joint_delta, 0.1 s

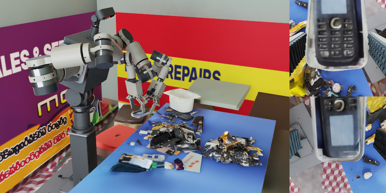R joints 27 105 148 85 97 -47 -146, 314 -38 138, 9 19 -98, 90 -43 0, 75. L joints -149 -106 141 -84 -55 94 43, 340 15 115, -25 -55 -80, -91 42 1, 64. Camera 932 -1612 833, -32 88 -34, 94 35 0

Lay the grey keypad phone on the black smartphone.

R507496503507502498501501 L497498499501499501500485
